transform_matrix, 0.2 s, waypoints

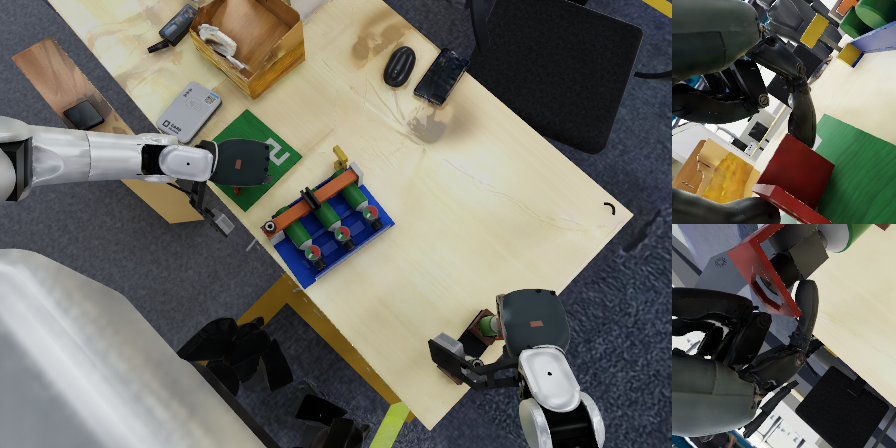R 407 -207 137, 17 -19 -97, 66 75 -3, 36, tips 23 102 129, 3 149 141, -23 94 76, -48 99 82, -69 120 74. L 350 340 29, 40 26 -88, -55 84 0, 35, tips 20 -63 79, 10 -141 140, -18 -102 65, -33 -120 76, -54 -128 64. Camera 180 -41 901, 23 20 -95, 66 -75 0
right matrix: -0.732 0.659 0.172 0.407 0.631 0.751 -0.194 -0.207 -0.257 -0.034 -0.966 0.137; gripper: 0.036; thumb: 0.023 0.102 0.129; index: 0.003 0.149 0.141; middle: -0.023 0.094 0.076; ring: -0.048 0.099 0.082; little: -0.069 0.120 0.074
left matrix: -0.736 -0.546 0.401 0.350 -0.480 0.838 0.260 0.340 -0.478 -0.001 -0.878 0.029; gripper: 0.035; thumb: 0.020 -0.063 0.079; index: 0.010 -0.141 0.140; middle: -0.018 -0.102 0.065; ring: -0.033 -0.120 0.076; little: -0.054 -0.128 0.064

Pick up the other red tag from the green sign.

right matrix: -0.735 0.656 0.172 0.410 0.627 0.753 -0.198 -0.207 -0.259 -0.038 -0.965 0.141; gripper: 0.000; index: 0.003 0.150 0.141
left matrix: -0.736 -0.542 0.405 0.351 -0.478 0.840 0.256 0.341 -0.479 -0.005 -0.878 0.029; gripper: 0.000; index: 0.010 -0.141 0.139
